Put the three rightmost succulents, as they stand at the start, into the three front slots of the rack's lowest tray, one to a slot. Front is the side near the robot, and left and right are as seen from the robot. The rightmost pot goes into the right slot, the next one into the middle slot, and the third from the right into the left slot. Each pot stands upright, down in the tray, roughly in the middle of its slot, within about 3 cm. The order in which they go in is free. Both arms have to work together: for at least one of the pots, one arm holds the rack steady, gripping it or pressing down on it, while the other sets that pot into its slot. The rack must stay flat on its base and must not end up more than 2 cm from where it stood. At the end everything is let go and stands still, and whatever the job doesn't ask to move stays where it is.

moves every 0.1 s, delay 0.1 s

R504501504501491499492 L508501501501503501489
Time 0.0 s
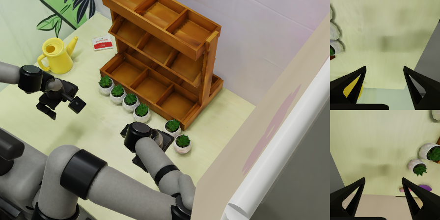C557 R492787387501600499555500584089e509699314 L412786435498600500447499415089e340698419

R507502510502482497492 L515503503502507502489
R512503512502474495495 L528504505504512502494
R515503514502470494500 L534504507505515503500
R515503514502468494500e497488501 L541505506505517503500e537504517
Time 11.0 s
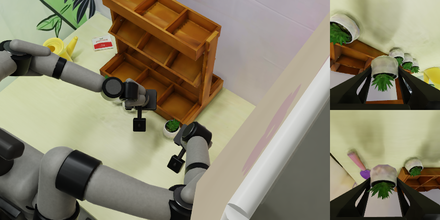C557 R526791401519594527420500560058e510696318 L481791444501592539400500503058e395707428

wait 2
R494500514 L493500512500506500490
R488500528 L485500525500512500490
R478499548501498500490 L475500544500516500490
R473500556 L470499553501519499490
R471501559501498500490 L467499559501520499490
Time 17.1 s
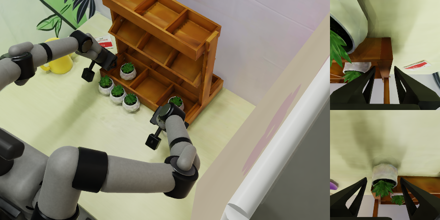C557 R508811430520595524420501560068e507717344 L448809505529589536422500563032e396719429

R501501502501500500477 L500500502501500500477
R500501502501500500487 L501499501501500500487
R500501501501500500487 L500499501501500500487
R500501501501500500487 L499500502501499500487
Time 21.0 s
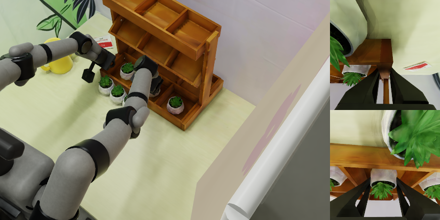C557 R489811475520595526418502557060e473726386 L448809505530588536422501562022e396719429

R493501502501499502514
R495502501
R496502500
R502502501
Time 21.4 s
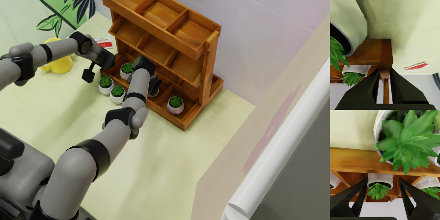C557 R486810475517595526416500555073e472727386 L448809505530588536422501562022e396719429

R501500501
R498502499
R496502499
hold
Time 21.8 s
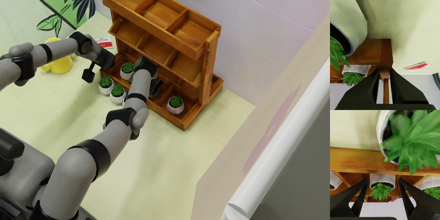C557 R486811475518595526416500555073e473727385 L448809505530588536422501562022e396719429

hold
hold
R500489500 L500500500500500500524
R499477500500501499500 L500500500500500500524
R501465498 L499486498500500500520
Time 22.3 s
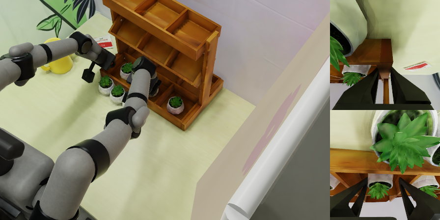C557 R482808475514595527416497554073e475724384 L448809505530588536422501562042e395718430

R506473495500502497500 L498486498
R506473489500502497500e524479484 L496472503
R494473476e535479474 L487458494
R483469468 L478450480
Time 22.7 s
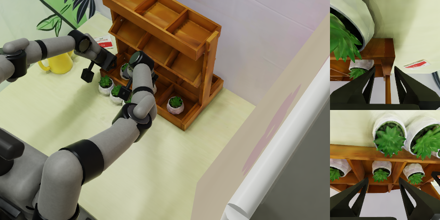C557 R479797471517595527417499555073e483715378 L448803500530589534422502563045e386711430

R483471467 L465454474
R487479464 L457460473502498501500
R491486471 L464473476
R493490479 L476479483
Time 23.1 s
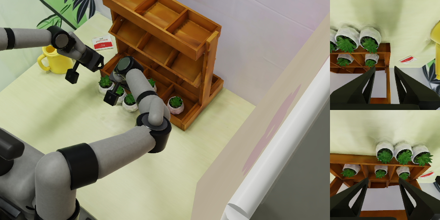C557 R470787459517595528416498555073e493709369 L435789487529589535422501563045e367697429

R499494490 L490487493
R502499494 L497492499
R502501497 L499496504
R502501497 L500496503
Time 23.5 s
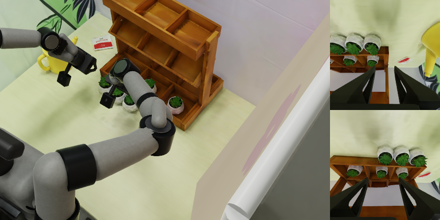C557 R470786458517594528417499556073e495707367 L433787484529589535422501563045e361693426

R502501497 L500497502
R502501497 L500497502
R501501498 L500498501
hold
hold
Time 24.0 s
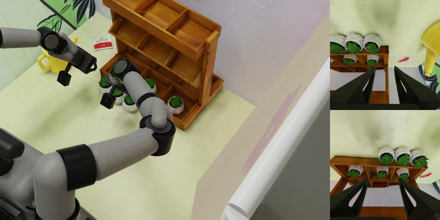C557 R470786457518594527417500556073e495707367 L433786484530589535422501563045e361693426

hold
hold
hold
hold
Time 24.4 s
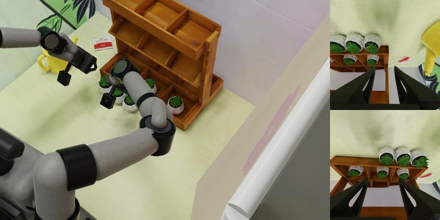C557 R470786457518594527417500556073e495707367 L433786484530589535422501563045e361693426

hold
hold
hold
hold
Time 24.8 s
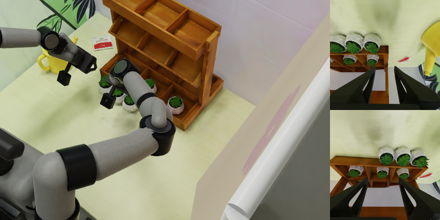C557 R470786457518594527417500556073e495707367 L433786484530589535422501563045e361693426

hold
hold
hold
hold
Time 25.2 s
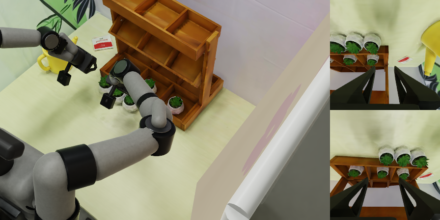C557 R470786457518594527417500556073e495707367 L433786484530589535422501563045e361693426

done
